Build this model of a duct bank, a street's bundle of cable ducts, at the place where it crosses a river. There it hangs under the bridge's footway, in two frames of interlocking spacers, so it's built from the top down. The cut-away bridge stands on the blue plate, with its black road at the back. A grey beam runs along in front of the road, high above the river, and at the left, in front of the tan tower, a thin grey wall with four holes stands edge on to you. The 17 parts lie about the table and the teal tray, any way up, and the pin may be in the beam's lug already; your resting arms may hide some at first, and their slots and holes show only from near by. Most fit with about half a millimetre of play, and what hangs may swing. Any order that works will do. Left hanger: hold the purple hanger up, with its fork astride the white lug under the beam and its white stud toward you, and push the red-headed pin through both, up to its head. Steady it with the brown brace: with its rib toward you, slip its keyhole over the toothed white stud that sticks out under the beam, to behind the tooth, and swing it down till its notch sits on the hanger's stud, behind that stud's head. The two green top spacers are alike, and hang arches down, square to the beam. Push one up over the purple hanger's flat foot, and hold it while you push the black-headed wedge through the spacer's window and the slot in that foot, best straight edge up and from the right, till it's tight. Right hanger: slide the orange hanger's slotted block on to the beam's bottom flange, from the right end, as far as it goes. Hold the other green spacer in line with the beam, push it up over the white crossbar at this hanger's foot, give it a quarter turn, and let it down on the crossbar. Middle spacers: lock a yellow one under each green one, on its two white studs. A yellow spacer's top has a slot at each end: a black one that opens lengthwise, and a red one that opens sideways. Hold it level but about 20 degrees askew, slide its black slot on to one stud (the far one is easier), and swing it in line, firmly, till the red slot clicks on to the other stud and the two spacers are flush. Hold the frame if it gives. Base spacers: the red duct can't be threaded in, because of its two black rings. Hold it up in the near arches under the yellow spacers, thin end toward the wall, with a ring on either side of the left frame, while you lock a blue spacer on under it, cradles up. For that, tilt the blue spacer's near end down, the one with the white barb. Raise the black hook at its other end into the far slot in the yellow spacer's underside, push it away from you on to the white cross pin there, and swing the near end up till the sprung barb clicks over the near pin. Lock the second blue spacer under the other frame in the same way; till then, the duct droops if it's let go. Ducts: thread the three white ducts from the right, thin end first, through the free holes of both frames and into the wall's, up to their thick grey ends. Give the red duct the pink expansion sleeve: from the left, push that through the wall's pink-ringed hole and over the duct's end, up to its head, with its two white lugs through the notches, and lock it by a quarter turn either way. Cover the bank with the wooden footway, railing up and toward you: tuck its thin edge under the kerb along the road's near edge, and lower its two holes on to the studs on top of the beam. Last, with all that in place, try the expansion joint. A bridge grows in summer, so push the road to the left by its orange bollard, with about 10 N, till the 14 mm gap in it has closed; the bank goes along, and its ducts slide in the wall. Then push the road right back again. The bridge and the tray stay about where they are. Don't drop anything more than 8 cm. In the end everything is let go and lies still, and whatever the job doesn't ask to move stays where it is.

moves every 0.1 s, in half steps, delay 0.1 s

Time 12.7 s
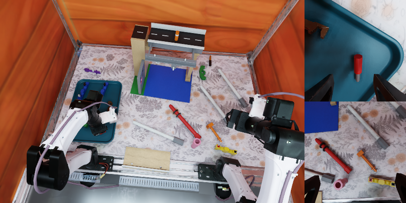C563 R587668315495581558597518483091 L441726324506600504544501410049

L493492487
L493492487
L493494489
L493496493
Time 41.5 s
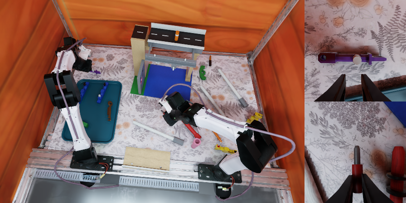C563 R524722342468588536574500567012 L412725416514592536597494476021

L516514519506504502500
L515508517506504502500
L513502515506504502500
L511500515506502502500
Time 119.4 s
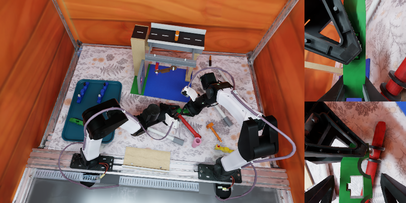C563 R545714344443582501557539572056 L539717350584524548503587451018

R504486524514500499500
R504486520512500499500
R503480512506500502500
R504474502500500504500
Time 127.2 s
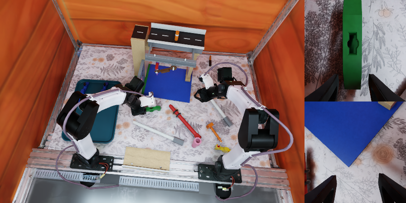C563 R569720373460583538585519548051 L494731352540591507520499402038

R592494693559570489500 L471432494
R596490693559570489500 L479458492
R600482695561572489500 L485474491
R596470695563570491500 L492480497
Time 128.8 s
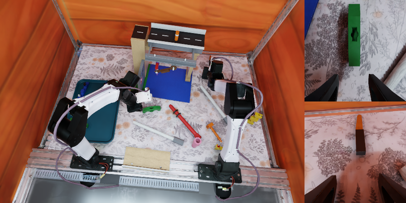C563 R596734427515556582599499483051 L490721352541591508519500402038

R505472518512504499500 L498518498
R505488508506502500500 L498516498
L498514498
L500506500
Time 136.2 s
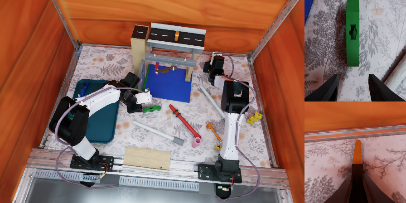C563 R600736441513549586599501485014 L490724351540591507519499402038

R500406500 L487408485494500480495
R507390491508496497490 L486368475496500470500
R513376487516490495490 L485342465497502464500
R526376472527478490490 L501358460495502464500
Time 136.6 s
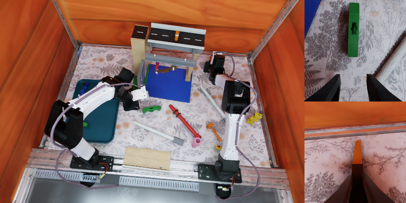C563 R600735439512552584599501485014 L486714351546589505522494403033

R543384456535468485490 L517386459491504465500
R552380430548456474490 L566432467489506461500
R551366412562446467490 L605460481488508455500
R530346397573440458490 L602468490493506460500
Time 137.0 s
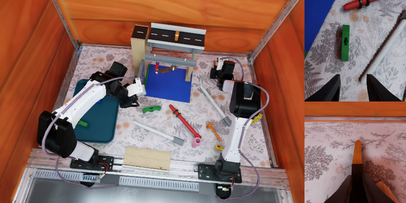C563 R606734425502552586600498499014 L489700347558581503521488403033

R509326393582436449490 L588474497495504466500
R487320389586436443490 L550480502496500476500
R473324384585438439490 L530484502499500482500
R458338381581442439490 L522488498499502486500
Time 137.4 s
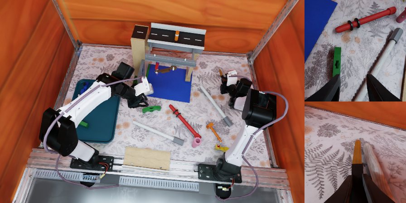C563 R611728403485535592596483522014 L499698347567574500518484403033

R448352380579446437490 L518492497499502490500
R421366398573446438490 L516492497499502490500
R401378414569448438490 L516492497499502492500
R375390442563448441490 L514492497499502492500
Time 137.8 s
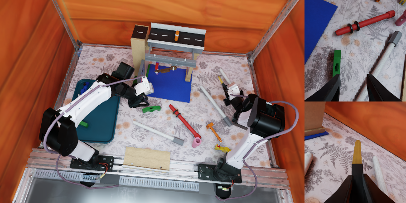C563 R604718383468518593583457537014 L500698347569572500518483403033

R358402459558450445490 L510494497
R343422475550452450490 L506496500
R344438479542458454490
R349446472541460457490
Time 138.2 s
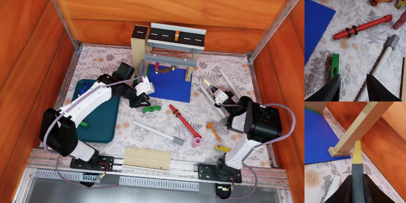C563 R582711377447511584560434546014 L501697346571570499517482403033

R355448466543462458490
R360454455543462462490
R363460449541464465490
R369464438542466469490
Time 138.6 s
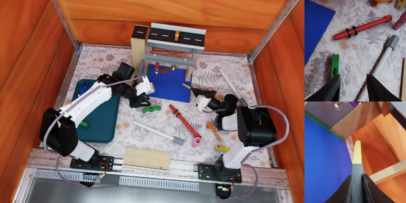C563 R556707370428509569533418546014 L502697346571570499517482403033

R372462430544466470490
R380464426546466472490
R387466423548466476490
R408466429545470480490
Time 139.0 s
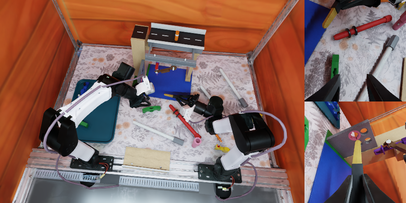C563 R535705359416510553513409538014 L502697346571570499517482403033

R425468436539476485490
R450468458533484489490 L496490496502500500500
R468470473528490494490 L494478495504502500500
R485474489520498498490 L494478495
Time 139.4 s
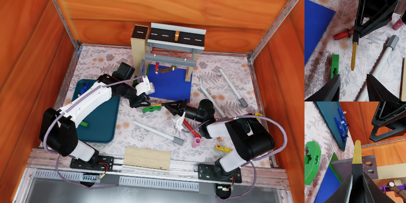C563 R520704347408511537498403523014 L502697346571570499517482403033

R494472498514500501490 L496480494
R498472502512502503490 L496478496
R500472502510504503490 L496478496
R500472502510504503490 L496478498
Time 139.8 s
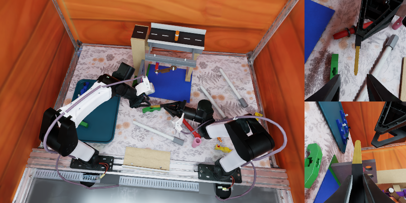C563 R519704346407511536496402520014 L501697346571570499517481403033

R500472502510504503490 L496478498
R498474502510502503490 L496478498
R498480500506502502490 L498482498
R500488500 L498490500
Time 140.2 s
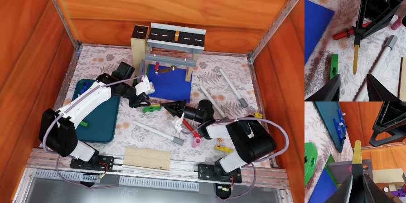C563 R519702346408510537497402517014 L501695346571570499516482403033

R500492502
hold
R500504502
R500504500
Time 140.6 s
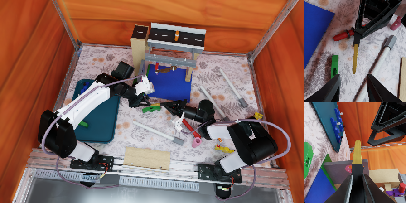C563 R519700346408508538497401515014 L501694346571570500516483403033

hold
hold
hold
hold
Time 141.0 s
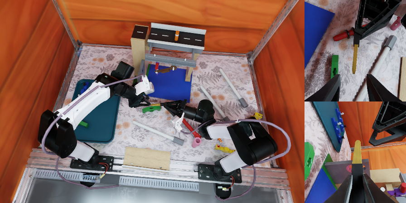C563 R519701346408509538497401516014 L501694346571570500516483403033

hold
L508508501502504498500
L516514501504508494500
L528522502503512492500
L536532501501514490500
L536538499499514490500
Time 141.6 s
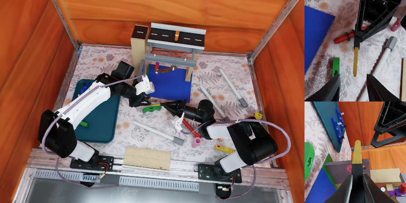C563 R519701346408509538497401516014 L502694346573569499513485402033

L532540497497510492500
L526538496498506496500
L524536496
L522536496
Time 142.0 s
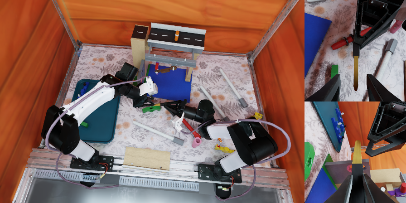C563 R519701346408509538497401516014 L507696346575566497508486401033

L516536497
L514536497494498500500
L516536495492498501500
L516536495492498501500
